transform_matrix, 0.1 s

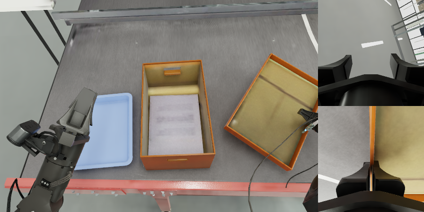R 380 -518 88, 48 -11 -87, 55 81 20, 3. L 235 148 521, 82 -39 41, 54 31 -78, 74. Camera 0 -16 867, 51 7 -85, 2 -100 -7
right matrix: -0.679 0.555 0.480 0.380 0.579 0.807 -0.114 -0.518 -0.451 0.201 -0.870 0.088; gripper: 0.003
left matrix: -0.179 0.540 0.823 0.235 -0.866 0.310 -0.393 0.148 -0.467 -0.783 0.411 0.521; gripper: 0.074

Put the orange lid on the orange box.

right matrix: -0.408 0.688 0.600 0.391 0.834 0.548 -0.060 -0.482 -0.370 0.476 -0.798 0.151; gripper: 0.000
left matrix: 0.019 0.606 0.795 0.231 -0.847 0.432 -0.309 0.125 -0.531 -0.668 0.522 0.556; gripper: 0.075
